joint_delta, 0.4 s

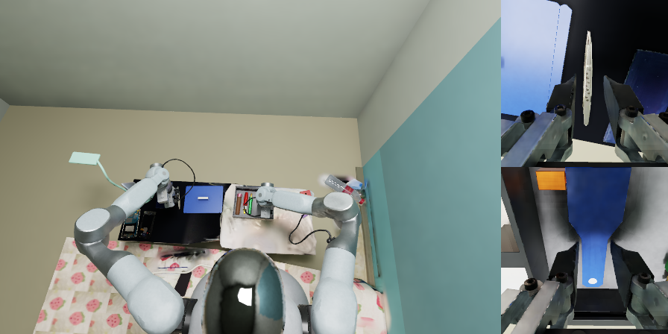R joints 14 72 -89 75 -35 11 -48, 497 -60 20, 20 -1 -98, 3 100 0, 26. L joints -17 -35 81 -69 41 -46 36, 478 422 75, 0 0 -100, -24 97 0, 22. Camera 73 -12 1376, 43 3 -90, 5 -100 -1

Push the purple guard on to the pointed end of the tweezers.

R505496503510503502493509 L500500500500500500500499
